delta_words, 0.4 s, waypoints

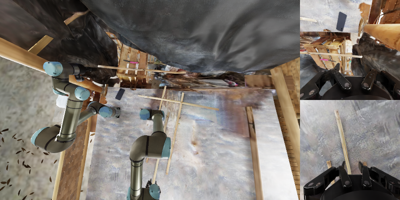R 3 941 -667, 0 100 0, -91 0 42, 50. L -540 683 387, 3 88 48, -100 0 5, 88. Camera 1103, -3 99 15, 100 3 0

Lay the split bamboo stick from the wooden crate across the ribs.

R right 45 up 37 away 148 cw 9 open 1
